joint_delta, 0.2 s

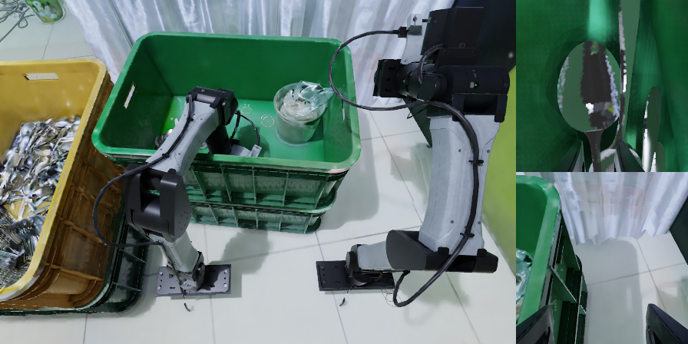R joints -4 81 117 -75 0 0, 330 -253 522, 78 -6 -62, -8 -100 0, 59. L joints -18 99 90 -89 8 94, 258 120 259, -18 -9 -98, -92 38 13, 21. Camera -120 33 941, 48 0 -87, -3 -100 -2

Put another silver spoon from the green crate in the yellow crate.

R500500500500500500501 L502516502501501497479
